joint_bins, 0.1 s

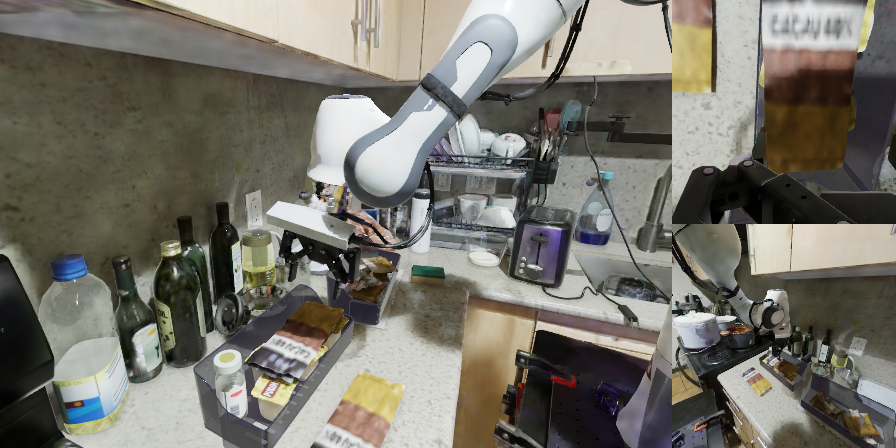R joints -10 10 20 -133 -9 153 95, 558 103 167, 18 3 -98, 97 18 18, 87. Camera 200 578 487, 52 -80 -31, -84 -55 1

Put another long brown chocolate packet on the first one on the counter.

132 133 126 128 121 136 136 255
